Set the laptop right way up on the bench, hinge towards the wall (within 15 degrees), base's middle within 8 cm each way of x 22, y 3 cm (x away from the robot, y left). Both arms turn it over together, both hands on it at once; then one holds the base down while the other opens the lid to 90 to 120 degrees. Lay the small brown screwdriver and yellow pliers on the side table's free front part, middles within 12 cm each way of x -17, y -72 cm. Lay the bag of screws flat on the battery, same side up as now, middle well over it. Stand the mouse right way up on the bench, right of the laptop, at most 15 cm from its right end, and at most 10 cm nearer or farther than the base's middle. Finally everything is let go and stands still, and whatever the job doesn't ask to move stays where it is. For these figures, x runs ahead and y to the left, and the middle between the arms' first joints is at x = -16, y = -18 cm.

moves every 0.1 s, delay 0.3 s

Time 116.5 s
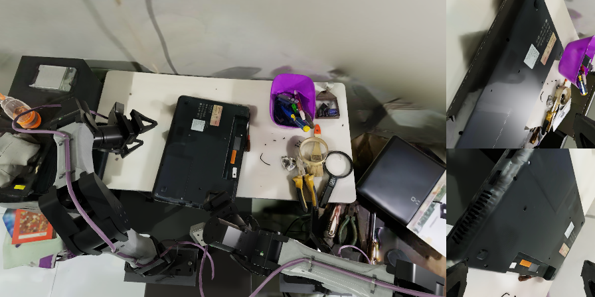C571 R493693277462572558458430558089 L442689327565567535558426534090

R497494499502499503500
R498497499
hold
hold
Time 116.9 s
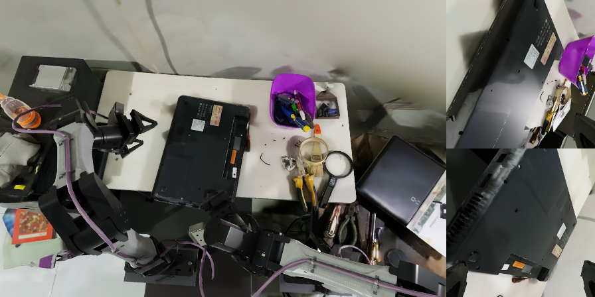C571 R491691277458569559459427555089 L442689327565567535558426534090

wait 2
R500516497507502505500 L501503499500502498500
R499530494515503509500 L501506499500503497500
R499541491521504513500 L503511498500506495500
R493535495524506519500 L504515498499508492500
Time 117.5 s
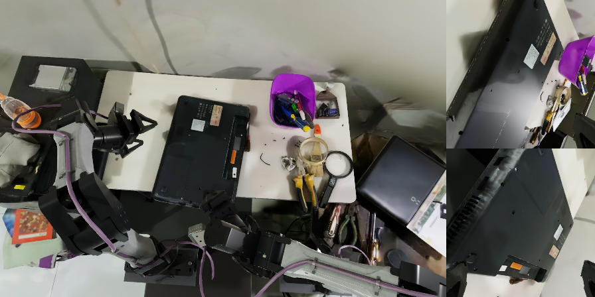C571 R491691277457567560460426554089 L442689327565567535558426534090

R485524502527507524500 L504520498499509489500
R481514505528507528500 L504520498500510487500
R476499514523506528500 L505518498502509485500
R475494519518505526500 L506516498503509484500
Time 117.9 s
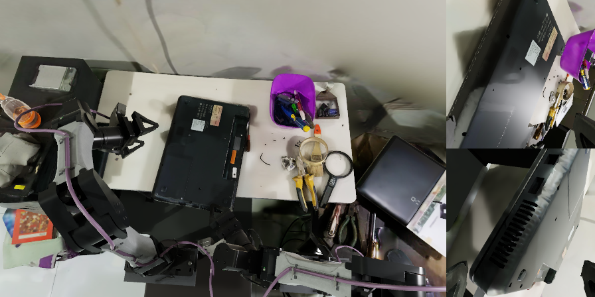C571 R495711271456556570460418540089 L443692327568566532558425530090

R477489523513504522500 L506515498504508484500
R477483525508503518500 L506514498504507484500
R477480525506502515500 L505512499504506484500
R481489521503500509500 L505511499504504485500
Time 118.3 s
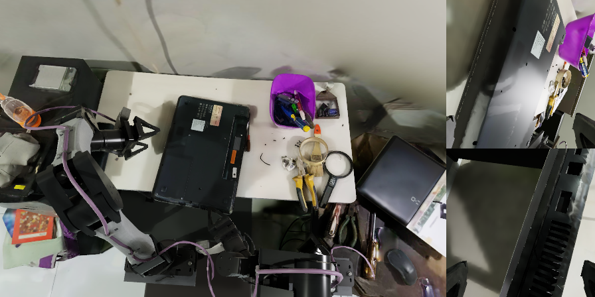C571 R491720273452537579471408526089 L443698326577558526553419524090

R486502515501498503500 L504508500503502486500
R489506512 L504506499502501487500
R491506507 L503503500501500490500
R493505503 L502501500499499492500
